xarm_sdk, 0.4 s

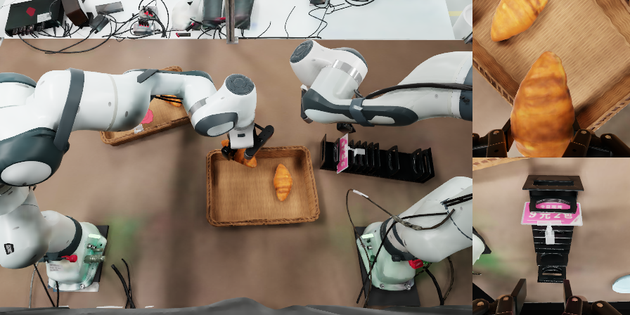R 332 -391 259, -9 -61 -79, 99 -13 -2, 45. L 280 -24 169, 0 0 -100, -77 63 0, 63. Camera -180 -18 1075, 43 0 -90, 0 -100 0
right.set_servo_cartesian([332.4, -390.5, 258.8, -178.7, 37.8, 83.5])
right.set_gripper_position(434)
left.set_servo_cartesian([279.7, -23.8, 169.3, 179.7, 0.1, -129.2])
left.set_gripper_position(605)

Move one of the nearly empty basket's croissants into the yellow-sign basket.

right.set_servo_cartesian([332.3, -390.5, 258.8, -178.6, 37.9, 83.6])
right.set_gripper_position(437)
left.set_servo_cartesian([368.6, 25.7, 185.1, 180.0, 0.3, -101.8])
left.set_gripper_position(220)
